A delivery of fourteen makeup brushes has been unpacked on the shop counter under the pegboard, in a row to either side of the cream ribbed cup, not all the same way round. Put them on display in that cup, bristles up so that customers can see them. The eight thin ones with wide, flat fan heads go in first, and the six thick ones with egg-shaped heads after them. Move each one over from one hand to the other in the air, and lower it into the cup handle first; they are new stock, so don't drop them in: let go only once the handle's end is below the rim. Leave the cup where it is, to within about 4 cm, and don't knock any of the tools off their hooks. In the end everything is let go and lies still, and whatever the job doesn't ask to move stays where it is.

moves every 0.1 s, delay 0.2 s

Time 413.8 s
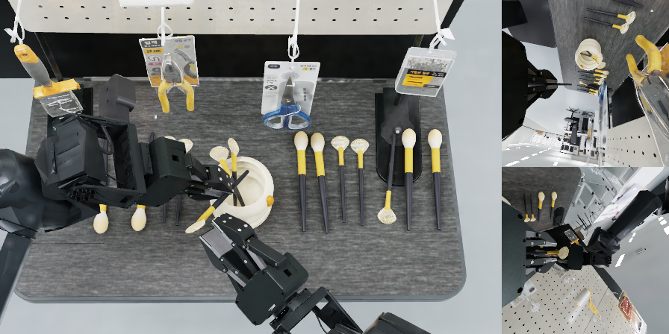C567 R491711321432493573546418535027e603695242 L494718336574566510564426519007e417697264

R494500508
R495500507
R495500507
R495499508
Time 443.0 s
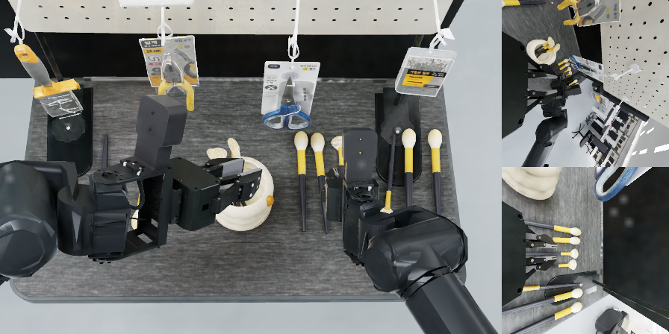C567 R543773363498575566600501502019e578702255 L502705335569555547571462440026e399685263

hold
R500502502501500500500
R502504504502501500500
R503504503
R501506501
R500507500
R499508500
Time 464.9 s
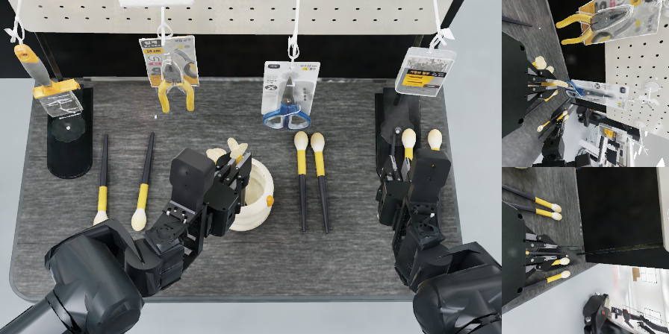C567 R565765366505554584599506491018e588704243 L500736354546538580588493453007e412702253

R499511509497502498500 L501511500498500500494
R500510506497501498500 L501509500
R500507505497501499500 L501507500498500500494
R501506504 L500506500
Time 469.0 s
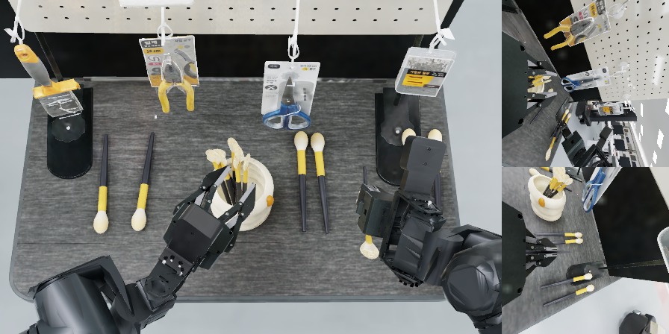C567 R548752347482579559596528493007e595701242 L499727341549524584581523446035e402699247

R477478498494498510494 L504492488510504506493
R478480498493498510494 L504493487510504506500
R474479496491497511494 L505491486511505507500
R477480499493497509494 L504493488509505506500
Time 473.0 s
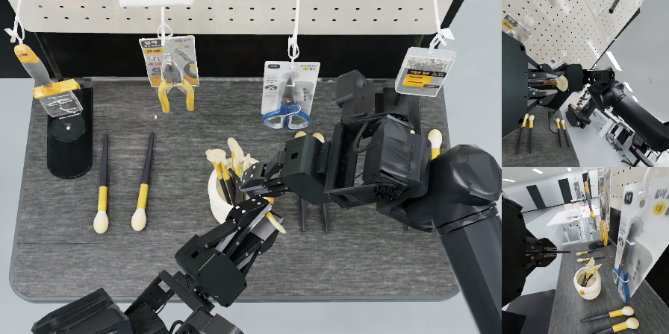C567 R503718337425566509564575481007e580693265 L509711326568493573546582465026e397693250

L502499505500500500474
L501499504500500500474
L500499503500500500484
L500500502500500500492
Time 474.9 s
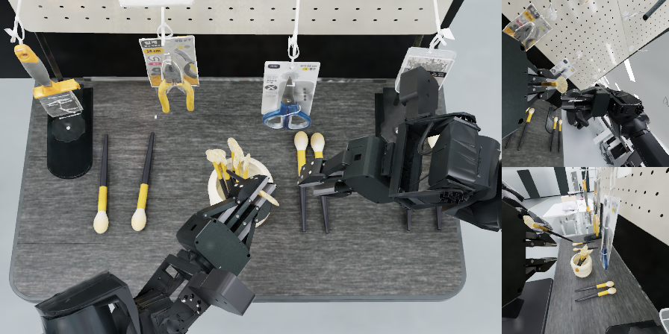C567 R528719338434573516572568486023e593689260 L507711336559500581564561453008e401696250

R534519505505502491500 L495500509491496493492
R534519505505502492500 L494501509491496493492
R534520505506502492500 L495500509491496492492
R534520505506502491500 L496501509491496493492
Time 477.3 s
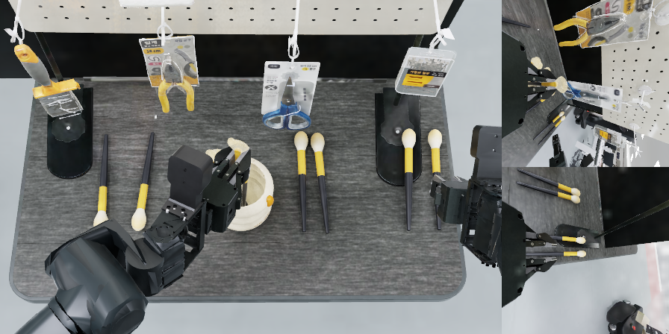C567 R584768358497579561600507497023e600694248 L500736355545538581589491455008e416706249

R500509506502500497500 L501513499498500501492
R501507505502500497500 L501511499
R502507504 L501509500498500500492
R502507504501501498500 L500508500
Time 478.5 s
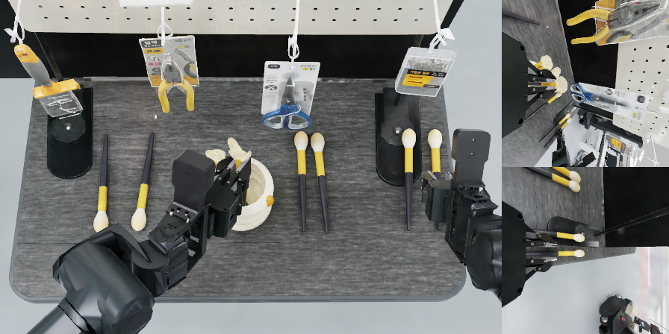C567 R584774362502577564600500496023e595696251 L500743355544541580589489456008e418707249

R502500500
hold
hold
hold
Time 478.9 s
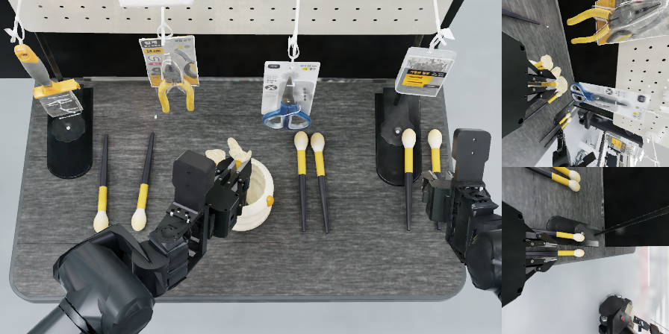C567 R584774362503576564600500496023e595696251 L500743355544541580589489456008e418707249

R501503500
R502506500
R501509500
R500508500
R500507500
R500507500
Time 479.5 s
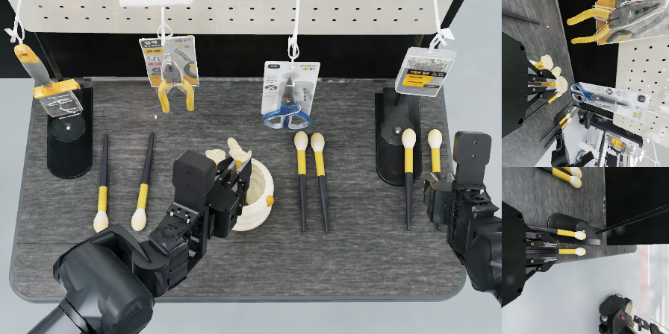C567 R585777362503577564600499496023e594696251 L500743355544541580589489456008e418707249

R499505501
R499502501500500501477 L500500500500500500528
R499500501500500501477 L500500500500500500528
R499500501500500501486 L500500500500500500523
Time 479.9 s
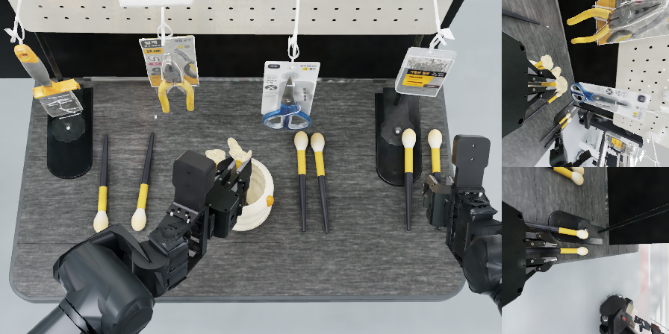C567 R585779362503577564600500496014e593696252 L500743355544541580589489456012e418707249

R499500501500500500489 L500500500500500500507
R499500500500500500489
R499500500500500500489
hold
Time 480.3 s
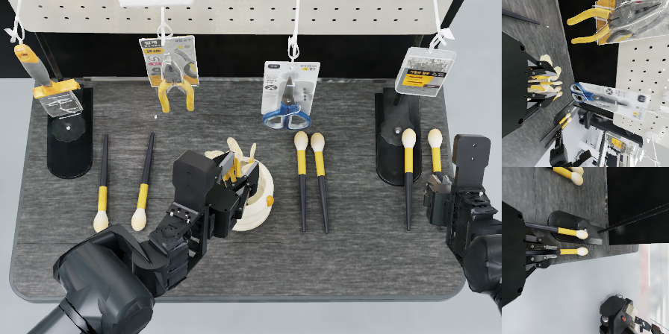C567 R585779362503577564600500496012e593696252 L500743355544541580589489456035e418707249

hold
R498488491 L498496497
R497476482501500501490 L497493495
R501481488 L497495496
R496489483504499502490 L496495496
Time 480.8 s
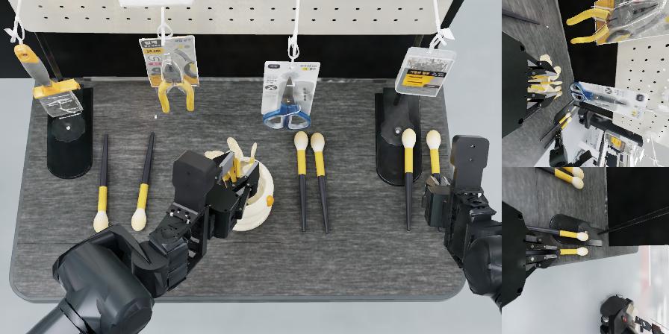C567 R584774359502576565600501496012e596697248 L500742354545541580589489456035e418707249

R487488475506498503490 L495492494
R484488468507497504490 L494489493
R483488469507497504490 L495490493499501500500
R482489469507497504490 L496491494
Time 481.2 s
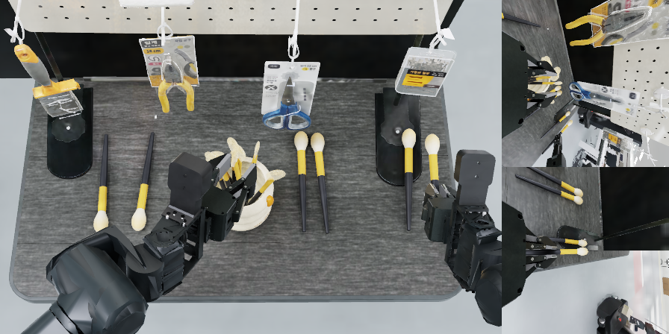C567 R579768351497570571600505499012e603697237 L499739352545541580589489456035e415706248

R480488470508497505490 L496490495
R488494479505498503490 L497493496
R485492483505498503490 L498494496499501499500
R479484486508497504490 L498493496498501499500
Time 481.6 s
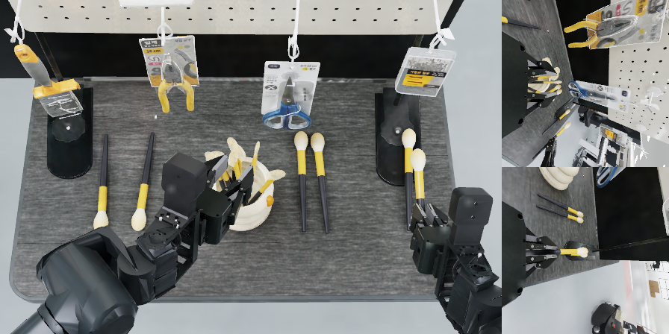C567 R572764341490563577599511504012e608696226 L498735350545542579588489455035e412705247

R473482483509496505490 L497490496498501499500
R483491487506497503490e498504484 L498493497
R481490491506497503490e495506487 L498492498499501500500
R475484494508498505490 L499491497498502499500
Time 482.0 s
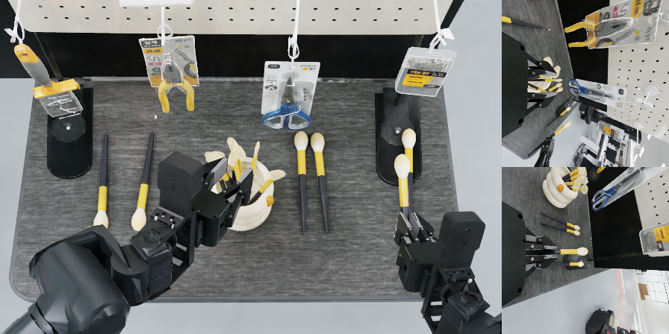C567 R563757336484553583598515509012e609697219 L497732348547543577588486454035e411704247

R468480494510497506490 L499487498498502499500
R478489495506497504490 L499491500
R478489495505497504490 L499491500499501499500
R473482498508497505490 L499491498498502499500
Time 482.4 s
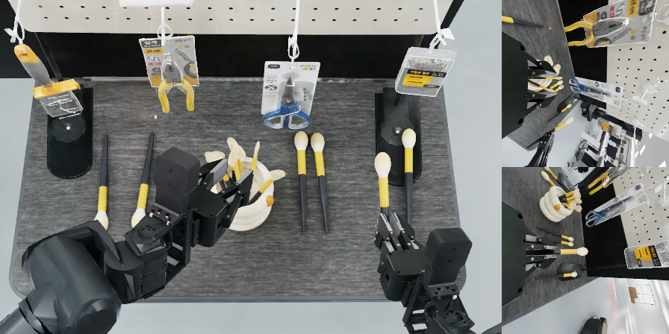C567 R554751335478543588597520515012e606700216 L498729346550545574586484452035e409703248

R466480497510496506490 L499488498498503499500
R478489497506497504490 L499491499
R478489497506497504490 L499492500499501499500
R473483498508497504490 L500493498498501499500
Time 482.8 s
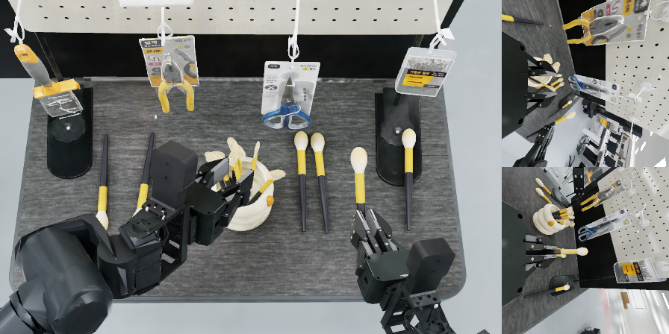C567 R544744334472531591595524521012e602703214 L498726345553547571584481449035e408702249

R467481497509496506490 L499490500498501499500
R478488498506498504490 L499493500
R472483498508497505490 L500483496496504498500
R460473498513496507490 L503474490492507497500
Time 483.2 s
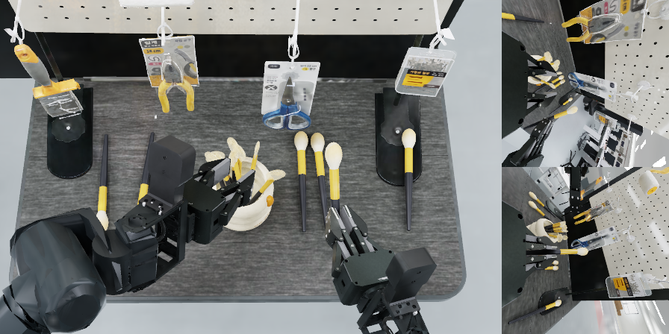C567 R533738334467519592592527527012e597706214 L499724344555548568583479448035e408701251

R451467497515494509490 L502463493493507497500
R451468497514494508490 L502463493493508496500
R456470498513495507490 L502465493493507496500
R459472498512496507490 L500468495493506497500e504490517
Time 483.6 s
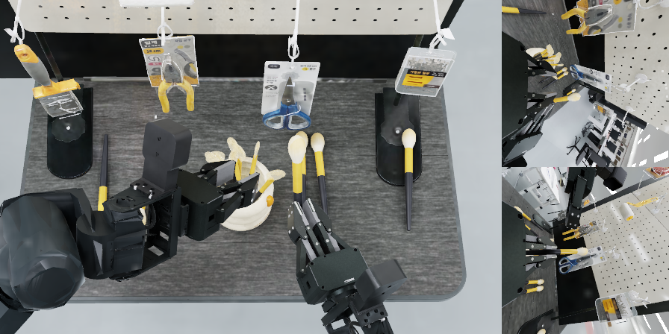C567 R516725333460497592587529539012e588711216 L501713338565554554575467442035e407697256

R477485499507498504490 L500481499496504498500
R492495500 L499491504
hold
hold
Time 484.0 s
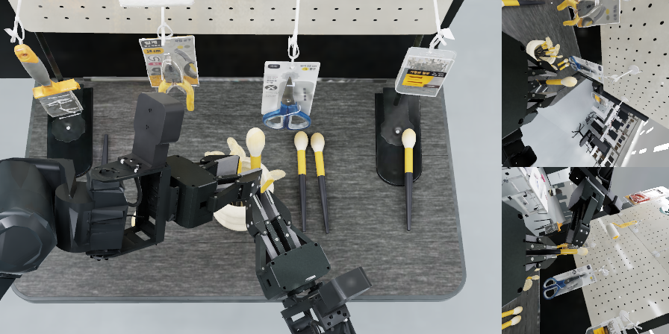C567 R506718332457485589584530545012e580714218 L501705336569555546570461440035e408694260

hold
L504505504
L508510507
L509512506
L508510505
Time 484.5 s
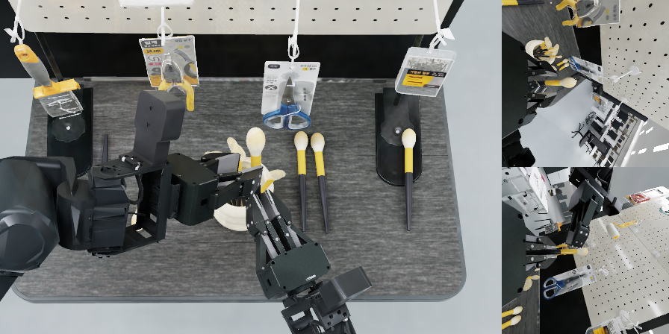C567 R506718332457485589584530546012e580714218 L503707338569555546570461440035e409695261

L506508504
L505506503
L505506503
L505506503
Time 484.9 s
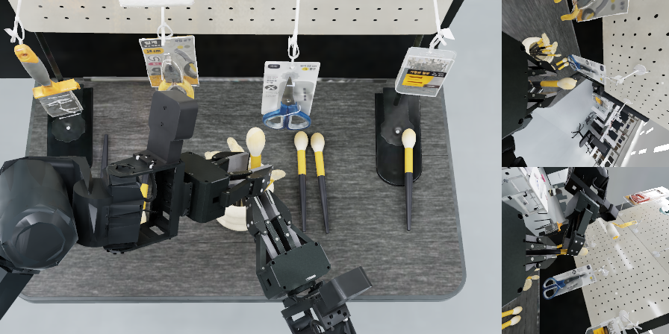C567 R506718332457485589584530546012e581714218 L505710339569555546570461440035e411696262

L505506503
L503504502500500500465
L502502501500500500465
L501501501501500500476
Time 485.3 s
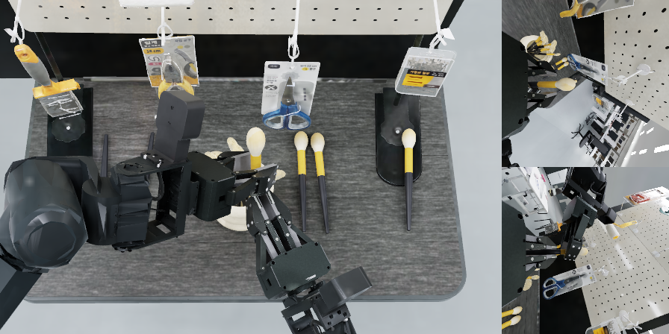C567 R506718332457485589584530546012e581714218 L507712340570555546570461440024e412696262

L500501501501499501488
L500501501500499501488
L499501501500500500488
hold
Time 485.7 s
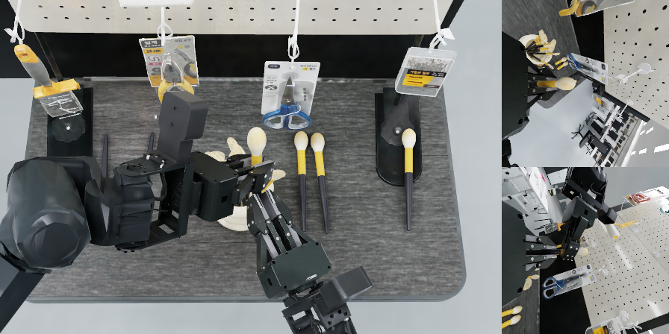C567 R507718333457485589584530545012e581714218 L507712340569555546570462440013e412696262

R500500497500499500514
R501500495500499500512
R512503486499500500510 L498500503503497501490
R522507479 L498499504505496501490
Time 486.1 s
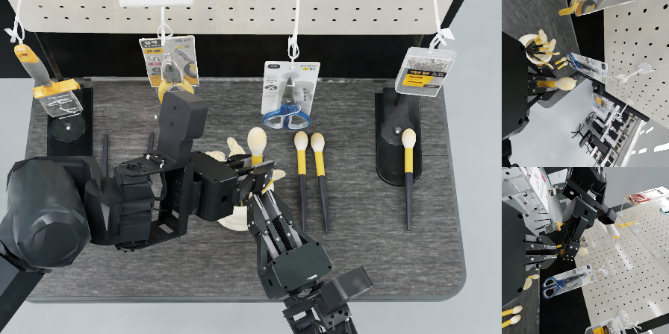C567 R507718332457484589584529546021e582713217 L507712341569555547571462440013e412696262

R532513487495502498500 L499500502506495501490
R535517497492503496500 L498500503507495501490
R537516503492504495500 L499500502507496501490
R523511502495502497500 L499501501504497501490
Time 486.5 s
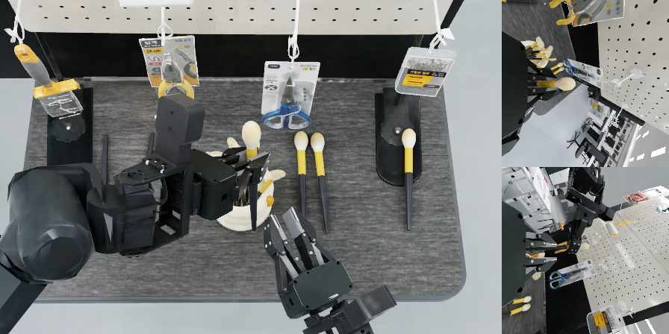C567 R517722327458490590585530543023e589710212 L506712344564551557576469443013e412698259

R522511506494502496500 L500501500504497501490
R526515510490503495500 L499500503506496501490
R533516513490505494500 L500500502506496501490
R523510510494503496500 L500501501504497501490
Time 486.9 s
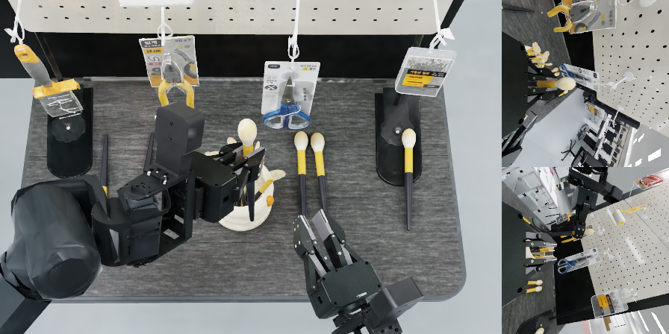C567 R527728329461503592588530537023e596707212 L504711346559547565580475446013e412700257

R523510510494503496500 L500500501505497501490
R528514512491503495500 L499499503506496501490
R534515514490504494500 L500500502506495501490
R524509510494503496500 L501500501504497500490
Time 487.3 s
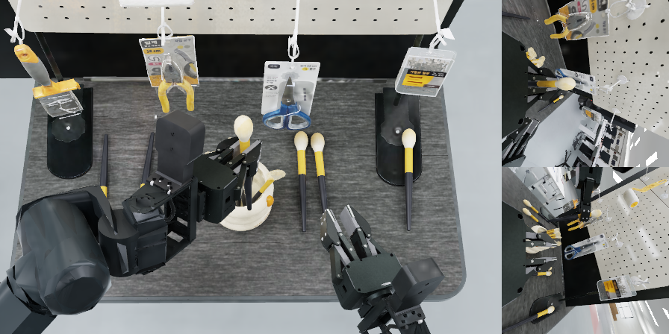C567 R537734333465516592591528529023e602703213 L503711348554543573584481449013e412701254

R523509510494503496500 L502501500505497500490
R528515512491504495500 L499500503507496501490
R534515515490504493500 L501501501506496501490
R524509511494503495500 L501500501504497501490
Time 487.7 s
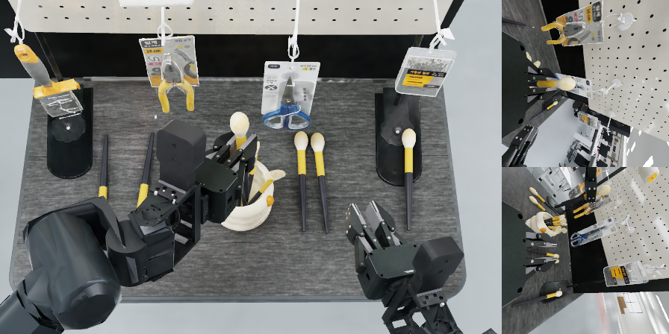C567 R547739336471529591594525522023e606700215 L501711350548537580588486454013e413703252

R524509512494503496500e502498506 L501503502504497500490
R528517512490504495500e501498509 L499506504506495500490
R533517516490505494500 L499512504506494501490
R523509512494503496500 L501510501503497501490
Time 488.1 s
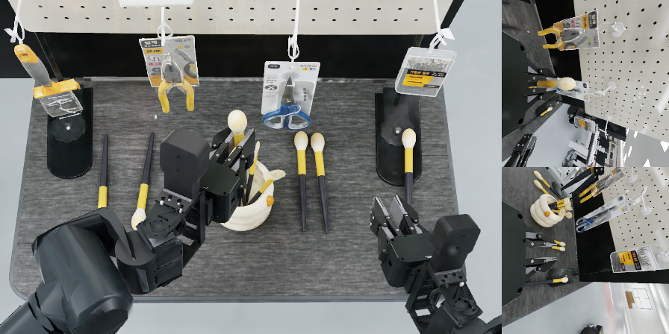C567 R557745340477542588596521516023e608698219 L500711352541530586591491459013e414704250

R520512514493504496500 L501518500499499499490
R521521516490504494500 L500525503498499498490
R522523519490504494500 L500533502496499499490
R516524521490505494500 L501532501496500498490
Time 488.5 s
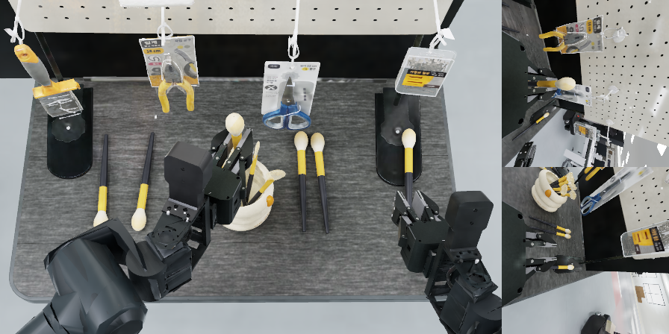C567 R566752345484554582598515509023e607697225 L499717354538528588593491463013e416706248

R511527522489505494500 L501531501496500498490
R505525522490504495500 L500531500495500498490
R504515516494503497500 L501520499496501498490
R501513513495502497500 L501516500497501499490
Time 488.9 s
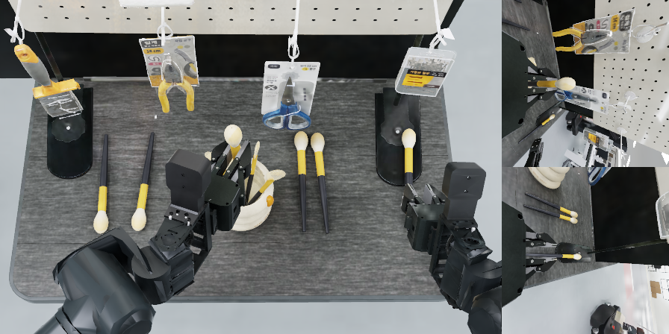C567 R572763353494567574600508501023e602699235 L499729355538532587593487464013e418708246

R501516511495502497500 L501514501498500499490
R499514511495502497500 L501514500498500499490e507504496
R500512509496502498500 L502512499
R500509508497501498500 L501510500498500499490
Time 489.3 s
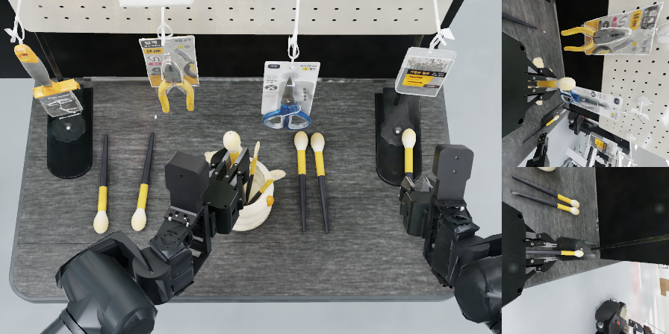C567 R572769357499572569600504498023e597699243 L499735355539534586592485464013e419709246

R500508505497501499500 L500507500
R499507505497501499500 L501505500
R499507504 L501506500499501499490
R499507504498500499500 L502506500
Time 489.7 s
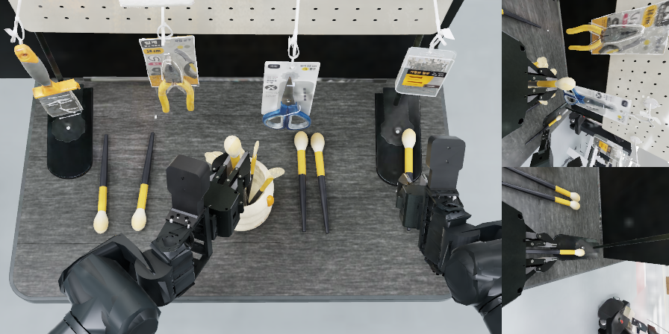C567 R572772360501575566600502496023e593699248 L499739355539535585592484465013e421710245

R500507504497501499500 L501506500499500499490
R500504503 L502503500
R499501502 L502502499
L502500499
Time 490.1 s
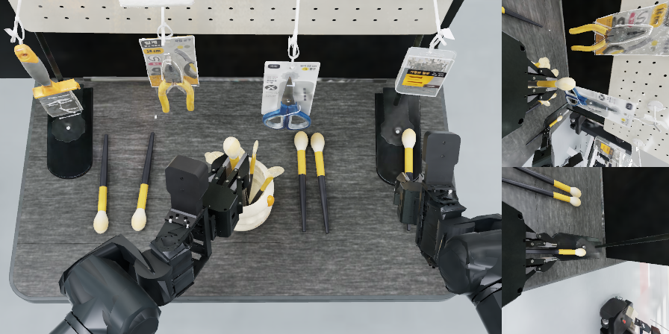C567 R572774361502577564600501495023e591699250 L498741356539536585592483465013e421710245

L502500499
L502500499
L502500499
hold
hold
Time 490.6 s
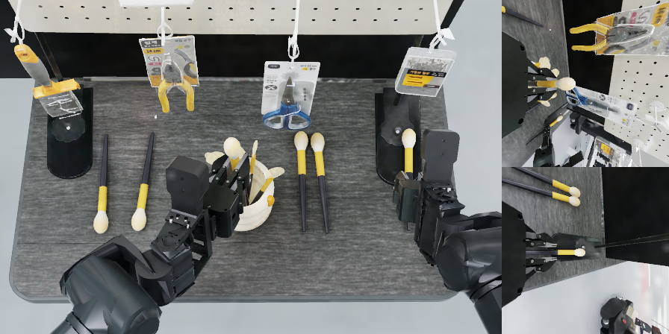C567 R572774361502577564600501495023e590699251 L499741355539536585592483465013e421710245

hold
hold
R500503499
R500506499
R500508499500501500500
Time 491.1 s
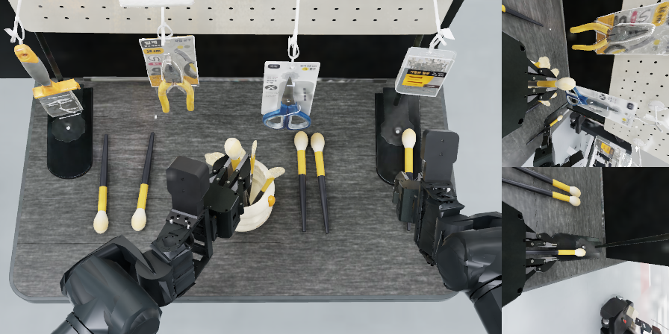C567 R572774361503577564600501495023e590699251 L499741355539536585592483465013e421710245

R499509499
R499508498
R499508498500501500500
R499506499
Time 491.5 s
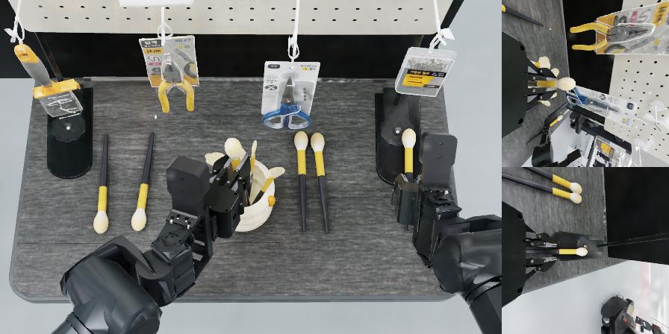C567 R572777361504577564600500494023e589699251 L499741355539536585592483465013e422710245

R499504498500500500477 L500500500500500500525
R500501499500500500477 L500500500500500500525
R500501499500500500486 L500500500500500500521
R500501499500500500488 L500500500500500500506
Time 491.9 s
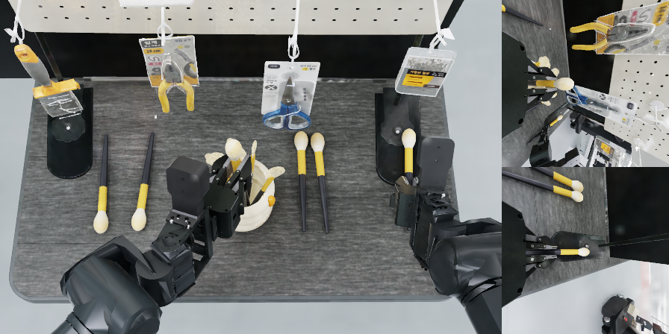C567 R572779361504577564600500493013e588700251 L499741355539536585592483465031e422710245

R500500499500500500488
R500500499500500500488
hold
hold
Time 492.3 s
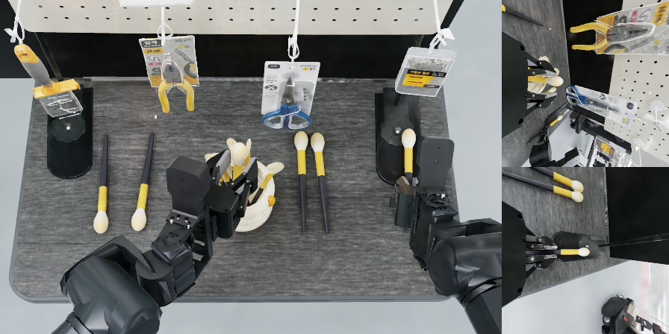C567 R572779361504577564600500493013e589700250 L499741355539536585592483465037e421710244

R500489492 L498495496
R499477484501500500490 L496490492
R494473479505498502490 L494488492
R489478474507497504490 L495489493499500500500
R488484472506498504490 L496490493
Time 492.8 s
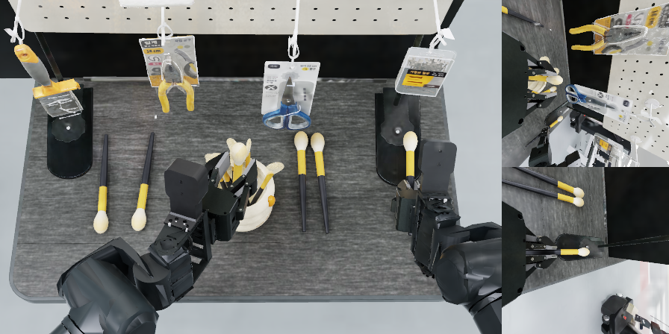C567 R571771356503575566600501494013e594700244 L498738353540536585592483464037e419710243

R486485472507497504490 L496490495500501500500
R483483473508497505490 L496491494
R483484471508497505490 L496491495499501500500
R481482475509496505490 L498489494498502500500
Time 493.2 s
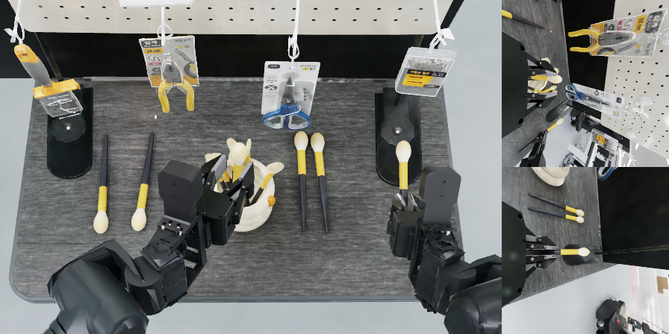C567 R564764345496567574600507499013e601701232 L497734350541537584591482463037e416709242

R478481478510496505490 L498487494497503500500
R476480480510496505490 L498485495497503499500
R474480485510496506490 L498485497498503499500
R471479489510495506490 L499487498498504500500
